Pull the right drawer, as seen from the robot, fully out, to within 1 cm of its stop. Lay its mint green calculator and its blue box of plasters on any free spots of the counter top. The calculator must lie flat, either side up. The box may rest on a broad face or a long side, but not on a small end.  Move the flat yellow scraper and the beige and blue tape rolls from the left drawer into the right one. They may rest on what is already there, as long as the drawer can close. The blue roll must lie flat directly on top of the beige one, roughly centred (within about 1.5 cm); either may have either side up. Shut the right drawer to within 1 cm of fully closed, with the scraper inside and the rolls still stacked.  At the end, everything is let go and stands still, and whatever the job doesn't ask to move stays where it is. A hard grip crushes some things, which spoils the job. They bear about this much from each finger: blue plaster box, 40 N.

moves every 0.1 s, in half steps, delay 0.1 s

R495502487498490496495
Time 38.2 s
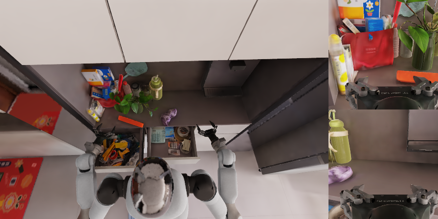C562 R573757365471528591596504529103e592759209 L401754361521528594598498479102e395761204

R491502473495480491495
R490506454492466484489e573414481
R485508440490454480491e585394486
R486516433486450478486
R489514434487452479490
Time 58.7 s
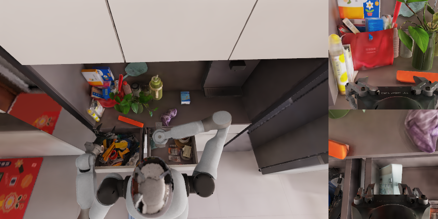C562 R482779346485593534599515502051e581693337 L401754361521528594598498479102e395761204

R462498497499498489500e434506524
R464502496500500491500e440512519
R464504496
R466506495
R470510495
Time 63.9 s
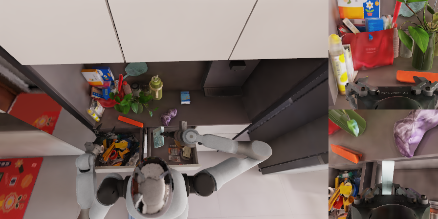C562 R498762343440574532580559513023e626702289 L401754361521528594598498479102e395761204

R623468496499514543490
R632468505500524531490
R641470516499534521490
R634468531499536516490e468526357
R632470543500536513490e467534396
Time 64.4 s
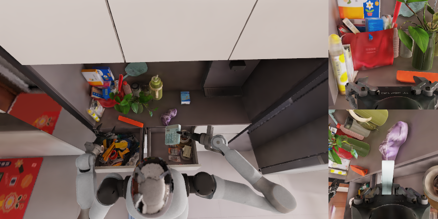C562 R528753343427553544560580504023e632702238 L401754361521528594598498479102e395761204

R618476570502536508490
R610486585500536504490
R596496601498534501490
R586502611499534498490
R578504615499532498490
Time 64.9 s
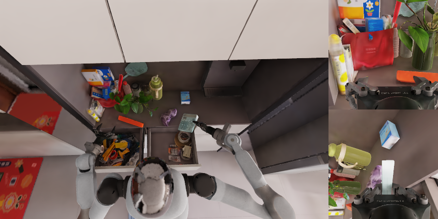C562 R556749364442549565554583485023e629706230 L401754361521528594598498479102e395761204

R577506613496530497490
R575512608496530497490
R571514605499528498490
R541530562499516498490
R517546525497506499490
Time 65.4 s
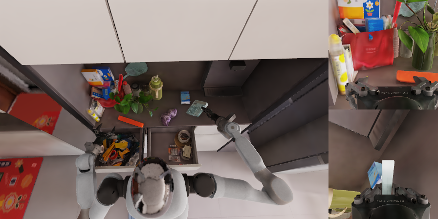C562 R574751391462551578551581472023e633704247 L401754361521528594598498479102e395761204

R501544502
R499532498
R493514499498500501518
R489504501498500501518
R499512494500500500521
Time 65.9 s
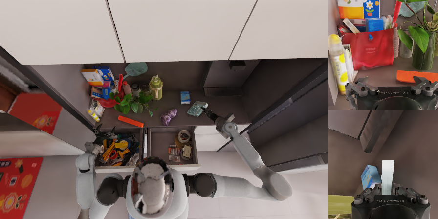C562 R575757393464551578550581470030e634703250 L401754361521528594598498479102e395761204

R508524485500500500510
R516538478498500501509
R516540478498500501506
R517538480
R515534481
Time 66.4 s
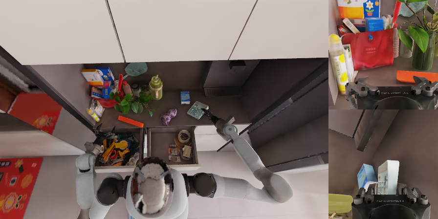C562 R578762390463550578550581471049e634703248 L401754361521528594598498479102e395761204

R517528480
R520524477
R523518475e496514471
R525514474e494516467
R517506485
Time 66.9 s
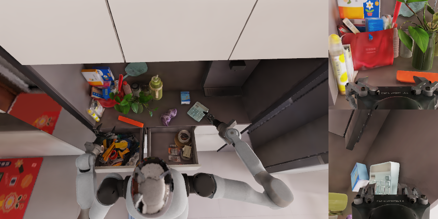C562 R582766385463551578550581471049e633704243 L401754361521528594598498479102e395761204

R508504494
R498504496
R500506496
R500506496
R498504496
hold
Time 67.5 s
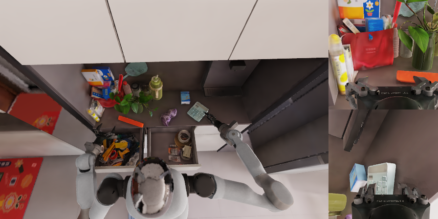C562 R584767384464551578550581470049e632705240 L401754361521528594598498479102e395760204

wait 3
R511490490 L502504490497508504500
R520476483 L502506481492516506500
R534452465504494496500 L496514466487528513491e420408480
R538438447507488492500 L497518454482538518491e403380482
R530454440516478483493 L493524450479540520486
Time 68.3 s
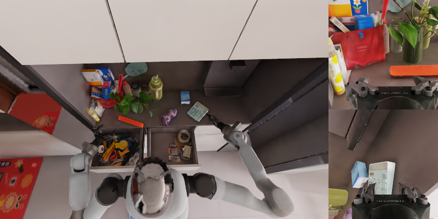C562 R587762377461552576553580472049e630707233 L403755355534535587593502463098e386750203

R510476439523468475493 L493520450480540519491
R495494437523464475489 L491520451482540518488e436410519
R493498438521462476493 L492520453482542518492e439412526
R493500438521462476490e487474471 L493520450480542519488
R496500439521464476493e490464476 L493518452481540521492
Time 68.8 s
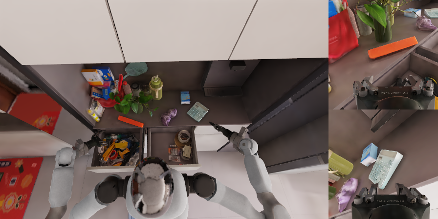C562 R588757361448547571573568508038e625709219 L404761342556556561570507429080e368727207

R496504435520462474490 L494518454481540521488
R498502438521462476493 L496518453480542519492
R497500441521464476490 L493522459483542520489
R496502439522464473492 L492526466484540522493e464444561
R493500438522462473489 L492536479486538525491e465442569
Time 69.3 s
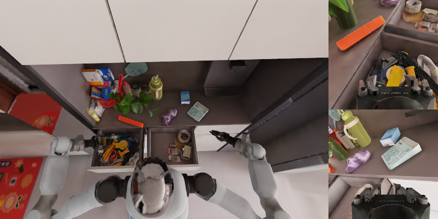C562 R585758345436548560577545546025e622704213 L403766330561574527537503407065e358715220

R493500438521462476493 L488544490488540529494
R493502434521462476490e483524475 L487544502490534525494
R491504428523462475493e477532469 L488540511496526522500
R481502418525460478493 L493530508496518515500
R473508402524460481500 L497520504496512509500
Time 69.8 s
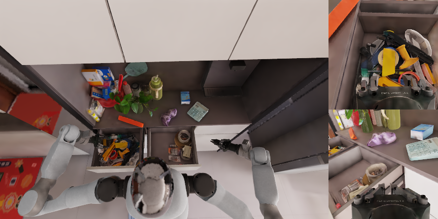C562 R583759327428553546561515578011e617706206 L401776329548588505509501400056e351706236

R466516389519466488500 L496510500498504505500
R458522382513472495500 L497504499
R452528379508478503500
R448530380504484507500
R456528395502488508500
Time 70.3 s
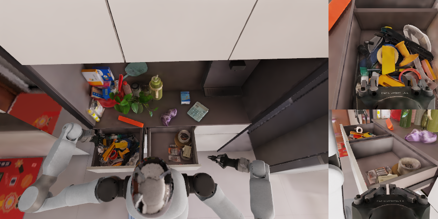C562 R573764299421551533538500592007e605706192 L400777329545589503505500400056e351705240

R461522410502490508500e455462464
R474516439500492504500e476458483
R483512457497496504500
R492506479
R497502490
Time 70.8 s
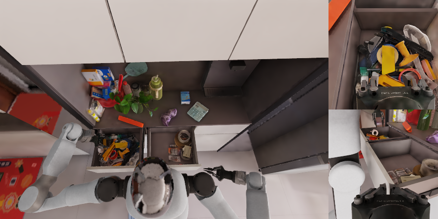C562 R566768282416547528532500595007e596701185 L400778329545589503505500400056e351705240

hold
hold
L509516500
L519532502499502503500
L529548499
L532552502499502503500
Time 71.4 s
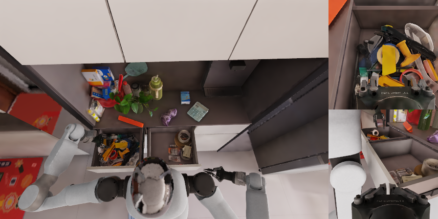C562 R565768281416547528532501595007e595701184 L402782330544590503505500400056e350705241

L529554499
L529550499499500503500
L521540498
L518530495
L510518497
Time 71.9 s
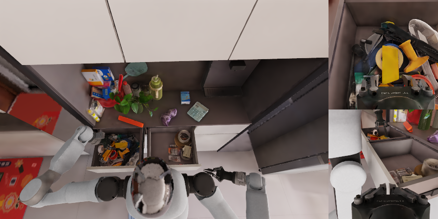C562 R566768281416547528532501595007e595701184 L409794331542591503505500400056e350703246

L507514496
L504506500500502500476
L502502499500502500476
L500500500500500500482
L500500500500500500491
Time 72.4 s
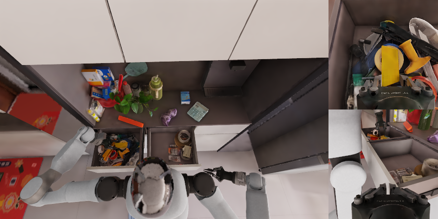C562 R566768281416547528532501595007e595701184 L410796330542591502505500400041e350703247

L500500500500500500491
L500500500500500500491
L500486500
L500470500
L507440496
L515420490
L520424490
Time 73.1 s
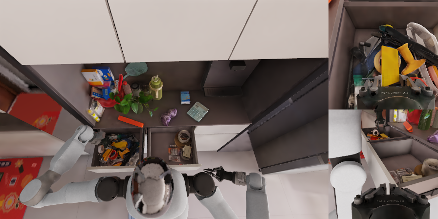C562 R566768281416547528532501595007e595701184 L410788329542591502505499400041e350704245

L518438491
L510466493
L504488498
hold
hold
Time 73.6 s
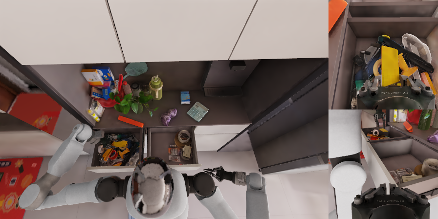C562 R566768281416547528532501595007e595701184 L413779327542591502505500400041e350705243

hold
L521488501500502500490
L541478502500506500490
L583472509500510500490
L608472515500512500490
L627482521502512499490
L627492525502508499490
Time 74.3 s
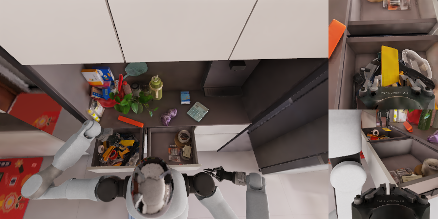C562 R566768281416547528532501595007e595701184 L430774330542591500500500400041e350702256

L629500524500508500490
L629502524498508501490
L630502526501506502490
L625502531501506502490
L613506533500506504490
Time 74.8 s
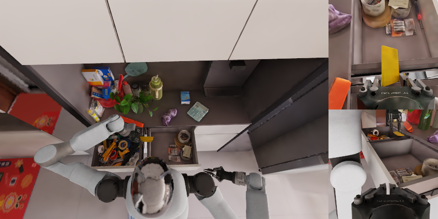C562 R566768281416547528532501595007e595701184 L465773336544590497494500400041e359692290

L618510534e599432620
L600542530501502502490e594460602
L582570526503504501490
L549600513
L530610507e557522554
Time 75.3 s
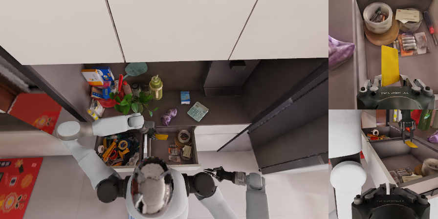C562 R566768281416547528532501595007e595701184 L491783342543590496490501401041e380681316

L518604504e554510544
L515590504
L513564504
L513546500e539498525
L513526503e539480519
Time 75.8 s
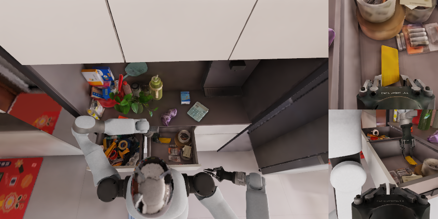C562 R566768281416547528532501595007e595701184 L497804342543590495490500401041e390686326

L504518504
L500508509501500502516
L500504504501500502516
L500502500500500500513
hold
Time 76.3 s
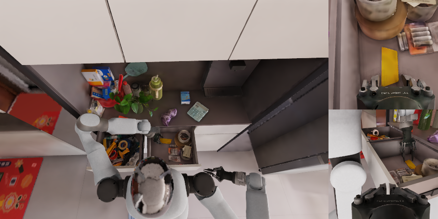C562 R566768281416547528532501595007e595701184 L498807343542591496490500401053e395684328

hold
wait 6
L492484502
L486468503
L474430502e482432469
L466404499e477410454
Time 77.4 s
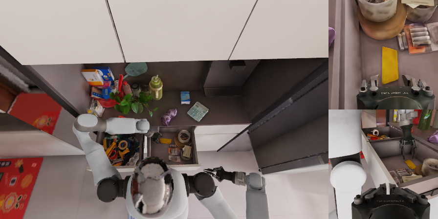C562 R566768281416547528532501595007e595701184 L495802343542590495490500400056e392681326

L455386500
L448386495
L422410492
L398436493501498502500e435452403
L380470489498496501491e433474399
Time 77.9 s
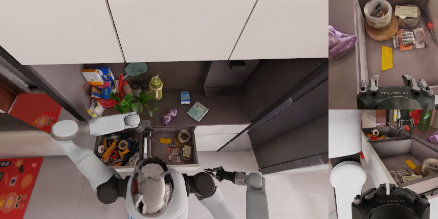C562 R566768281416547528532501595007e595701184 L480778343542590496490500400056e380665308

L375488492500498500491
L371500489500496500488
L375498492500496500493
L379500492500498500492
L377504497500496500495
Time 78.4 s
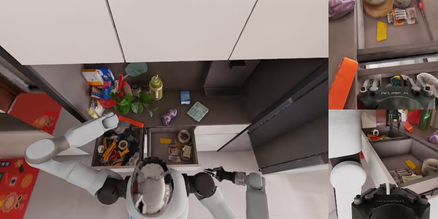C562 R566768281416547528532501595007e595701184 L448775340542591496492500400043e363667283

L383512499500496500495
L386518501
L400524501
L410526503e476566449
L438518502e485550465
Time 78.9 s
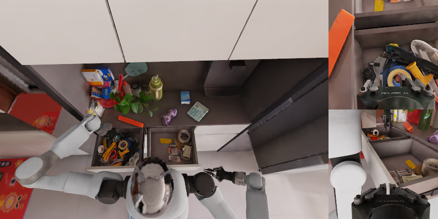C562 R566768281416547528532501595007e595701184 L420780339542591497492500400037e353680266

L462510504
L482502505
L493500504
hold
L497496504
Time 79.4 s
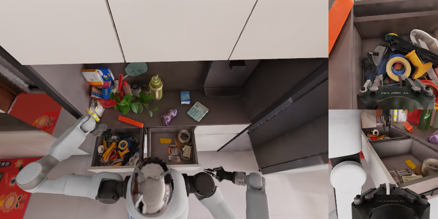C562 R566768281416547528532501595007e595701184 L413783339542591497493500400037e351686262

L499498503
L499498503
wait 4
L508518498
L517536498
L526552494
L529556494
L523548493
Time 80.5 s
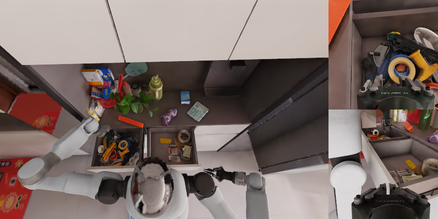C562 R566768281416547528532501595007e595701184 L417790340542591498494500400037e352684266

L519534493
L513522495
L511516495
L505508497500500500471
L504502498500500500471
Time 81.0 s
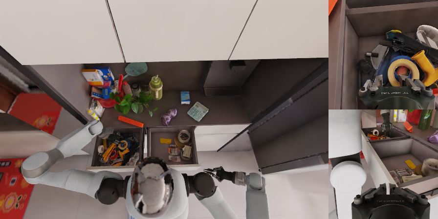C562 R566768281416547528532501595007e595701184 L420797339542591497494500400033e353682271

L504500498500500500480
L504500498500500500493
L502500499500502500493
L502500499500500500493
L500482500
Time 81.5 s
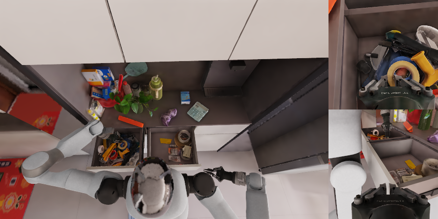C562 R566768281416547528532501595007e595701184 L420797339542591497493500400016e353682271

L500464500
L506440495
L511428490
L515434490
L514448488e493520472
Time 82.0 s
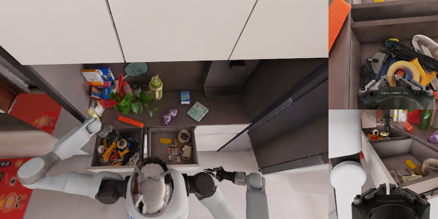C562 R566768281416547528532501595007e595701184 L421785338542591498494500400016e352683265

L509474491e495516485
L504490500
hold
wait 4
L515488499500502500490
L531474500500504500490
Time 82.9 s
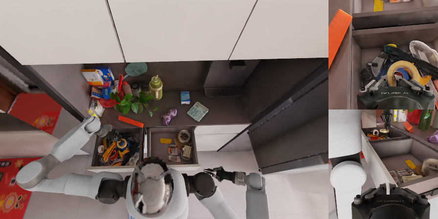C562 R566768281416547528532501595007e595701184 L423779337542591497494500400016e352684264

L567464500502506499490
L592462496500506500490
L614474487500508500490
L620490484501506502490
L625500477498506501490
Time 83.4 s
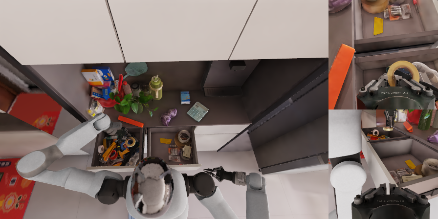C562 R566768281416547528532501595007e595701184 L444772337542591496491500400016e358671275

L625502477500506500490
L624502480500506500490
L625502477498506501490
L621514482501506502490e593458596
L614528482e602466594
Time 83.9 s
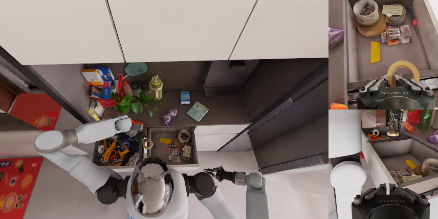C562 R566768281416547528532501595007e595701184 L476772332542590495487500401016e374661298

L583560487
L560586494498504501490
L536602500e565536575
L524604503e558542565
L511594504
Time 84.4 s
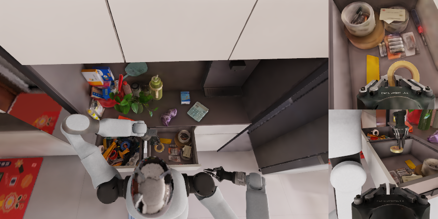C562 R566768281416547528532501595007e595701184 L494790330542590493484500401016e394663319

L512578501
L515552504
L512540501
L510524502
L505516502
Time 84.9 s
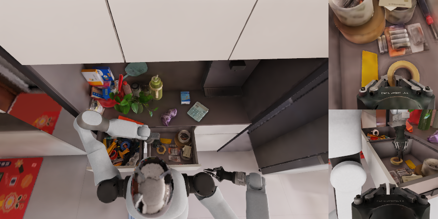C562 R566768281416547528532501595007e595701184 L497805330542591493484499401016e401672328

L504508504502500499521
L502504504502500499521e510494502
L499502503500500500518e510492502
L497502504501498502506
hold
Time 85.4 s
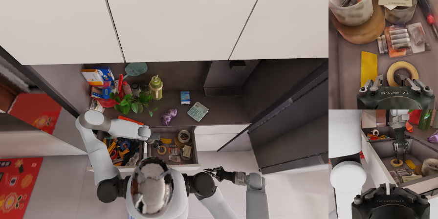C562 R566768281416547528532501595007e595701184 L498807330542590493484500401035e403673329

hold
hold
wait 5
L491484500
L485468501
L474434502
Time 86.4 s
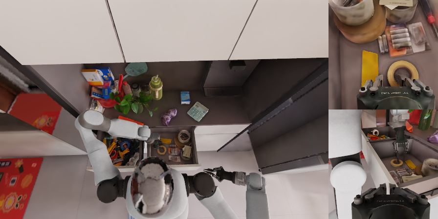C562 R566768281416547528532501595007e595701184 L497805331542591494485500401036e401670327

L466408499
L458390501
L452388498
L424412505
L398436511502496499500
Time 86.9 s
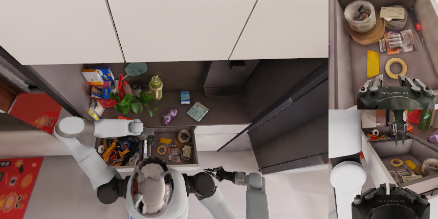C562 R566768281416547528532501595007e595701184 L486781331542591494485500401036e388657310

L383468517500492500500
L381488518499492498500e427512409
L377500522499492498500
L375500527500492500500
L378504524500492500500
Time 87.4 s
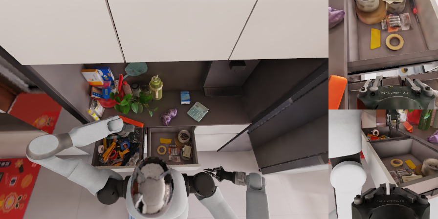C562 R566768281416547528532501595007e595701184 L456775335542591495489500401036e369658287

L378508524500492500500e445550427
L385522516e452558437
L391532515
L404538506
L415538505
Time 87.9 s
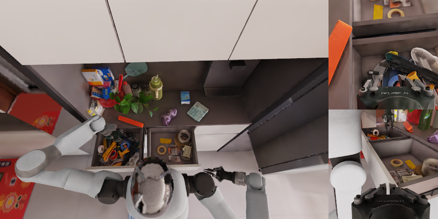C562 R566768281416547528532501595007e595701184 L427780338542591497492500400036e358668271

L443528502
L461518502
L483508502e492516488
L492504502e494512492
L498500501
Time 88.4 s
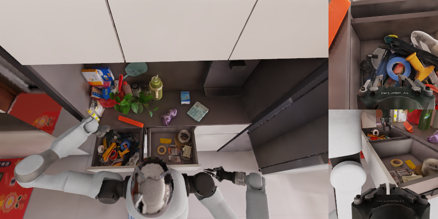C562 R566768281416547528532501595007e595701184 L417786338542591497493500400036e355674267

hold
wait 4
L507518501
L515538499
L523552497
L528556497
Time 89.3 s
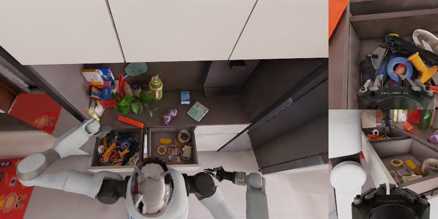C562 R566768281416547528532501595007e595701184 L418791338542591497494500400036e355675270

L525546496
L520534495
L515522499
L513514498
L509506500502500499472e499506503
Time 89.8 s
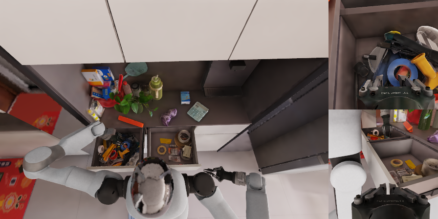C562 R566768281416547528532501595007e595701184 L422800338542591497493500400036e356676277

L505500502502500499472
L504498500500500500481
L503498501500500500493
L503498501500500500493
L504500500499500498493
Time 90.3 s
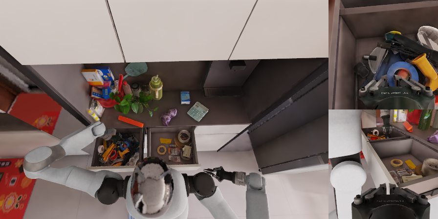C562 R566768281416547528532501595007e595701184 L423801338542591497494500400016e356677277

L499496503
L490492507
L486478512
L488470511
L497446504
